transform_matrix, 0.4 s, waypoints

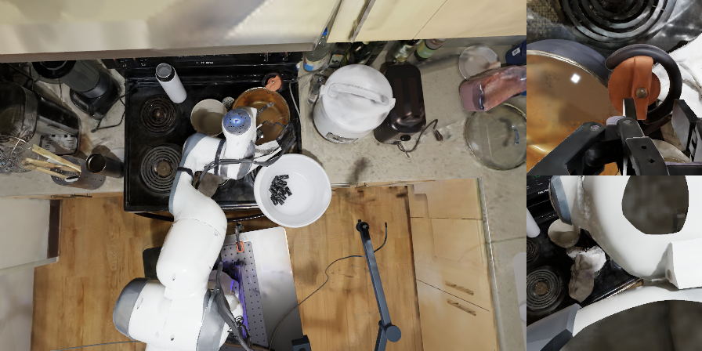R 502 -223 195, 3 -1 -100, -41 91 -2, 34. Camera 261 -240 1250, 12 -2 -99, -19 -98 0
matrix: -0.910 -0.414 0.028 0.502 -0.414 0.910 -0.013 -0.223 -0.020 -0.024 -1.000 0.195; gripper: 0.034

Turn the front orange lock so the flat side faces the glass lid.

matrix: -0.918 -0.395 0.030 0.503 -0.396 0.918 -0.013 -0.227 -0.023 -0.024 -0.999 0.153
